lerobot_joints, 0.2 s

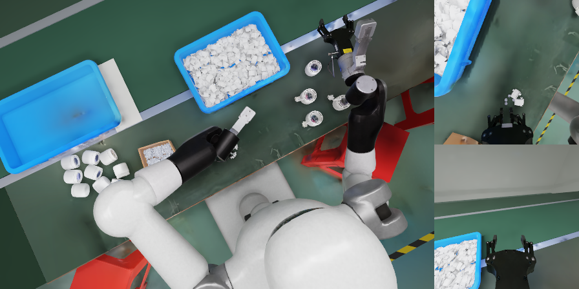R joints 1 22 24 -117 26 49 -7, 512 -461 253, 93 -27 -26, -28 -96 0, 69. L joints -100 15 124 -101 -129 52 29, 313 33 45, 0 -1 -100, -89 -46 0, 18. Camera 288 68 1132, 4 -2 -100, -45 -90 0
{"right_j1.pos": 1.1, "right_j2.pos": 22.0, "right_j3.pos": 23.9, "right_j4.pos": -117.1, "right_j5.pos": 25.8, "right_j6.pos": 49.1, "right_j7.pos": -7.4, "right_grip.pos": 100, "left_j1.pos": -100.4, "left_j2.pos": 14.6, "left_j3.pos": 124.0, "left_j4.pos": -101.4, "left_j5.pos": -129.3, "left_j6.pos": 52.0, "left_j7.pos": 28.7, "left_grip.pos": 27}

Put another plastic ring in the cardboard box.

{"right_j1.pos": 1.1, "right_j2.pos": 22.0, "right_j3.pos": 23.9, "right_j4.pos": -117.1, "right_j5.pos": 25.8, "right_j6.pos": 49.1, "right_j7.pos": -7.4, "right_grip.pos": 100, "left_j1.pos": -100.8, "left_j2.pos": 14.1, "left_j3.pos": 124.9, "left_j4.pos": -101.2, "left_j5.pos": -129.2, "left_j6.pos": 51.6, "left_j7.pos": 28.2, "left_grip.pos": 27}
